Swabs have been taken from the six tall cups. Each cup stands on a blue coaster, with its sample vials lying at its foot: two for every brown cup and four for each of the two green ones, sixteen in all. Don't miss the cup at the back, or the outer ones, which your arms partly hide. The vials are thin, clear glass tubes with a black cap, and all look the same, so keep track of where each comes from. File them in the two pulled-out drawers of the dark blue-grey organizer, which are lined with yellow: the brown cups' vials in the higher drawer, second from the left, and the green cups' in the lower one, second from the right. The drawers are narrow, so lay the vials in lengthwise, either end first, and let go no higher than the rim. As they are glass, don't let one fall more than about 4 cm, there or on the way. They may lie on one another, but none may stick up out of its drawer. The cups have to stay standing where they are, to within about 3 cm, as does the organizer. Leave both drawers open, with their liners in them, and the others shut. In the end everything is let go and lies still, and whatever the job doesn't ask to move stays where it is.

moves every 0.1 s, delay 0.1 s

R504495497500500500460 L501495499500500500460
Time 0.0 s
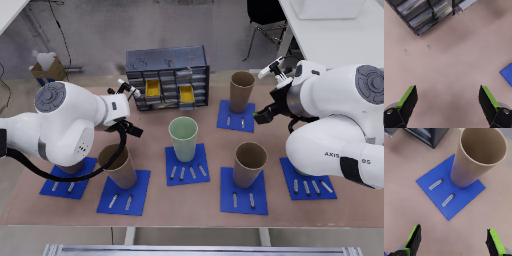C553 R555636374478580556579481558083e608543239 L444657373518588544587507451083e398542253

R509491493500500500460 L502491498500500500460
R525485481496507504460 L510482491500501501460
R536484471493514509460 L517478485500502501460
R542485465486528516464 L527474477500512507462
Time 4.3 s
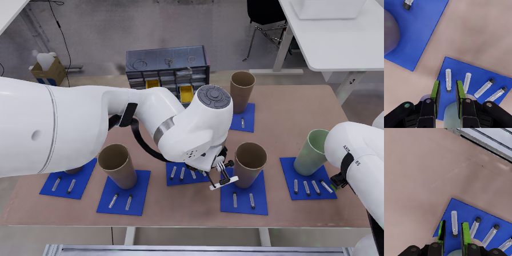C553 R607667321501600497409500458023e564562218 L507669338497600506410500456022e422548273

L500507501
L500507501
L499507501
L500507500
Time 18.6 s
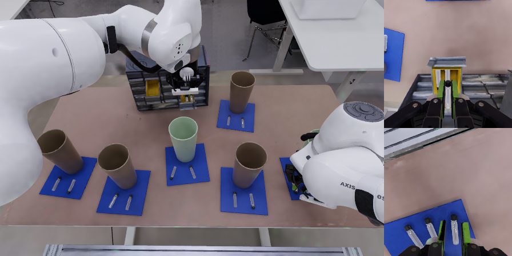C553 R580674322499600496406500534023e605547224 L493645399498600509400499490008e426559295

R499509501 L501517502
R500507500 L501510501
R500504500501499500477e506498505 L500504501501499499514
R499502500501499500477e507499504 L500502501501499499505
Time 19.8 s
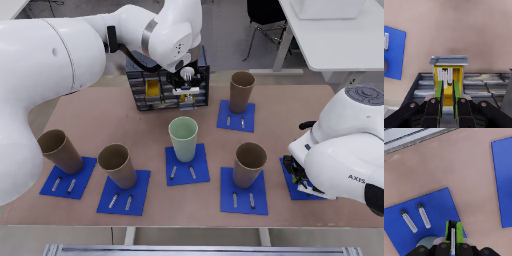C553 R574660326498600498405499532008e608548223 L493642399499599510401500490012e425558293

R465461542500493499492e495484545 L493481460500502500512
R465468548500493499492 L490481448500504500512
R462478551500491499492 L487484440500507500509
R457483551500490499492 L487486441500508499500
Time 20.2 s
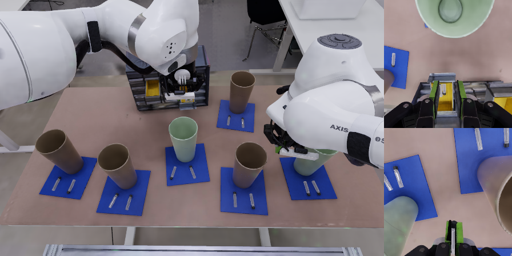C553 R558643346499600498402499519008e604544242 L489632379499600509400499496025e416549279

R452490548500490499492 L488489441499509499500
R449494545500490499492 L489490440499509499500
R447497543500490500492 L488496440499509499500
R446498542501491499492 L487502440499510500500
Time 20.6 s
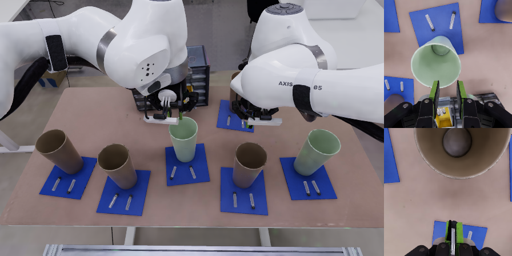C553 R539641363499600499400499506008e597543263 L485628357500600508400499508025e406543262

R447498543501492499492 L489518449499509499500
R446498543500492499492 L492529459499507499500
R447498544500494499492 L495548474499506499500
R447498545500496499492 L497556483500506499500
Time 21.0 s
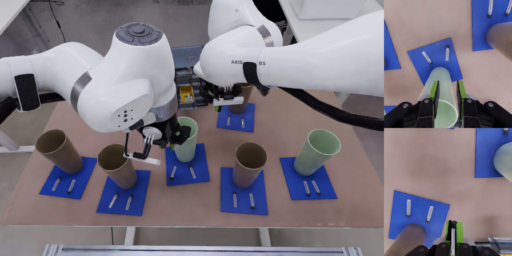C553 R516641381499600500400499493008e586551285 L480636337500600507402499521025e397543250

R450498541 L500557494500503498500
R454499538 L501553500
R468500527 L503537504
R478501518 L502526504
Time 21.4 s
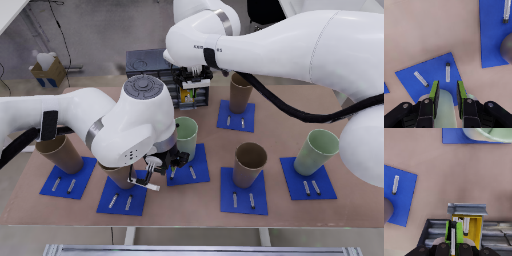C553 R497642396499600500400499490008e574566303 L480659334502600506403500525025e400542253

R492499508 L500509503
R499498503 L500503501
R502499500
hold
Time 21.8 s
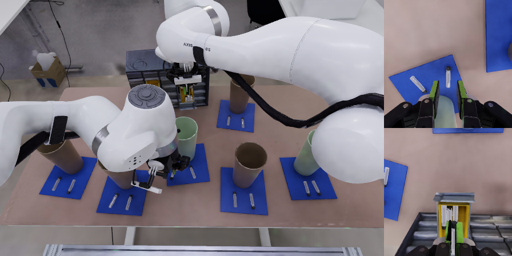C553 R493642400500600499400500490008e570573307 L480663334502600506403500525025e402543256

hold
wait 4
R500507500 L500509501
R500514500 L500518502
R500520500 L501527503
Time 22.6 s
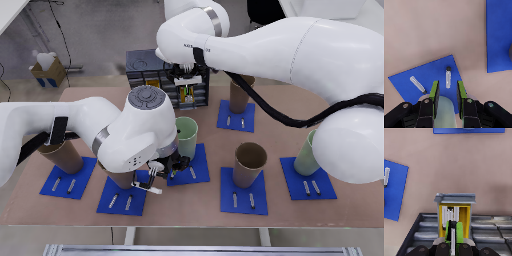C553 R493645399500600500400500491008e570573307 L480666334502600506403500525025e404543258

R500521501 L502528503
R500516501 L501522502
R500511501 L500517502
R499504500500500500514 L500510502
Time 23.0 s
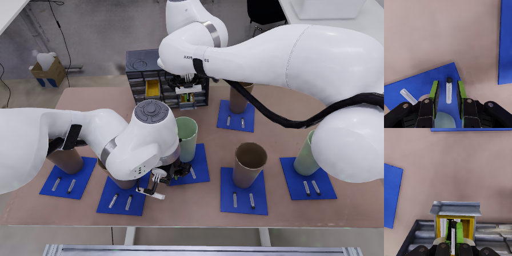C553 R493651400500600500400500491008e570573308 L480675335502600506403500525025e408543263

R499501500500500500505 L500507502
R499500500500500500505 L500503501500500500475
R500499501 L500501501500500500475
R500493501 L500500501500500500478
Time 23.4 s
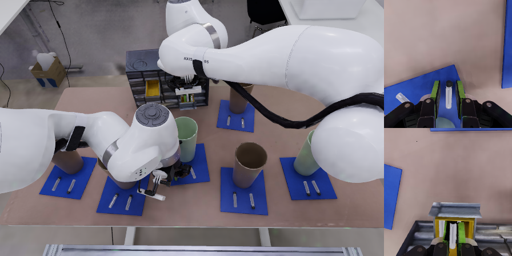C553 R493652399500600500400500491012e570573308 L480677335502600506403500525017e409544264

R500487500 L500501500500500500488
R500479499 L500494500500500500492
R500475499 L499487499500500500492
R508477492 L498473498500500500492
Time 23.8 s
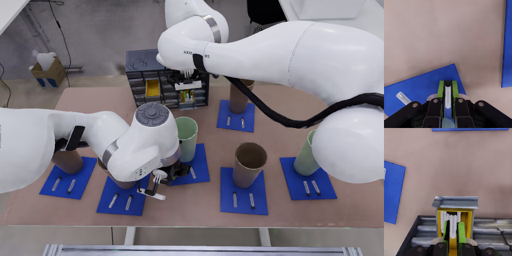C553 R493645400500600500400500491012e571572307 L480676335502600507403501525008e408544263

R517483486 L496465496
R535491472499500501508 L493456498499499500492
R546495463500501501508 L490453500499497501492
R554499456500502501506 L485454510500496501492
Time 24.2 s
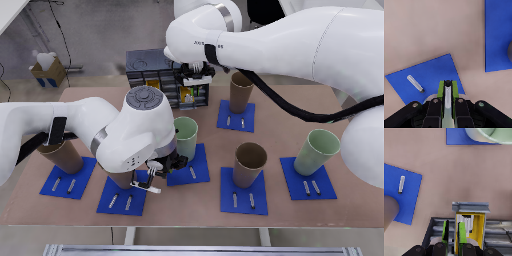C553 R503639393501600500400501491018e577562299 L478661335502600507403500523008e401543255

R553500454500503501500 L481457516500495500492
R553502455499504501500 L479465526500493500492e487500499
R554502456499505501500 L480468530500493500492e492500505
R553502456499505501500 L488474538500493501492
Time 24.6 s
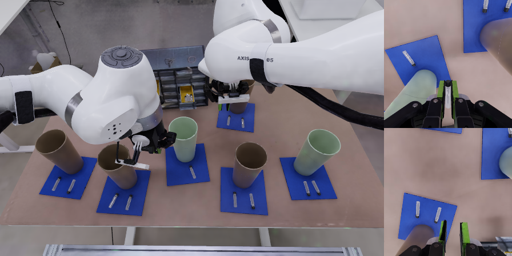C553 R526638375501600499400501497021e591547277 L471644344502600508401500514008e396543251

R553501455500504501500 L495478542500493501492
R552503454500505501500 L505484546500492501492
R551505452499505501500 L511488546500492500492
R547508450499504501500 L519493545500493500492
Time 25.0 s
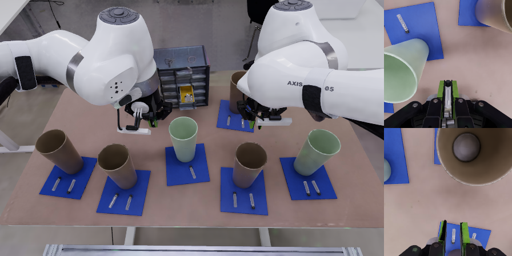C553 R548639356501600498400501505021e600542253 L469636362500600509400500503008e401543260

R545509449500504501500 L523496544500493500492
R543514447500504501500 L528500541500494500492
R542519448500504501500 L529502540500495500492
R543530456499503501500e529520455 L530504538499496500492
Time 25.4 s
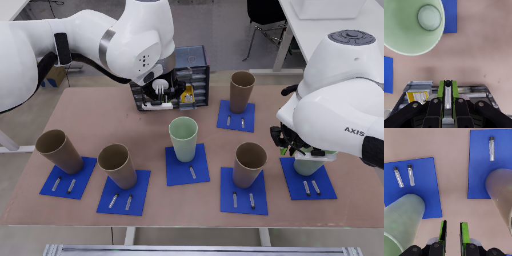C553 R567644334500600497401500511021e609546229 L479636381499599511400500493008e413547275

R544536464500502500500e530520464 L531506538
R539544477 L526506532
R534547486 L522506527
R521539495 L513506517
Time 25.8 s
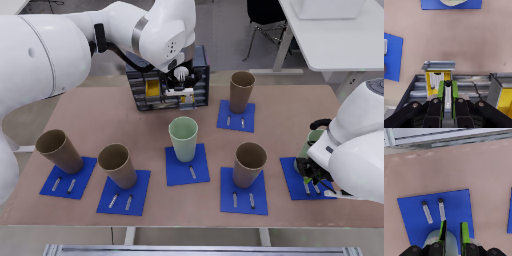C553 R586662320500600496401501514021e618553216 L491640397499599511400500490008e424555290

R510529499e510494516 L508506511
R500512501e514496513 L504503503
R499504500 L503499500
L501498499
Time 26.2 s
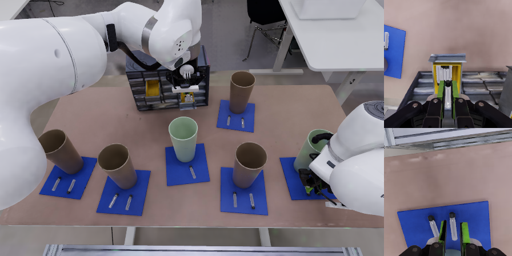C553 R588669320500600497401500514021e620551219 L493642400499599510400500490008e427559294

L500499498
L501499498
L501499499
L500499499
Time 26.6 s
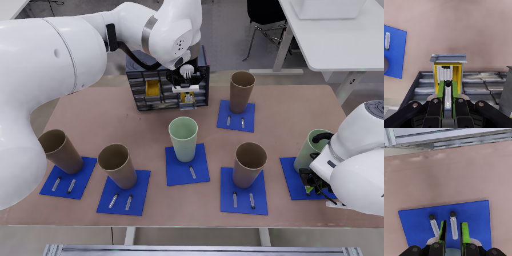C553 R589669320500600497401501514021e620551219 L493642400499600510400500490008e427559294

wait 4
R500509500500498500500 L500506500
R500519501500496500500 L500512500
R500523502 L500519501
R501519502e508493523 L501522502
R501510502e514497514 L501518501
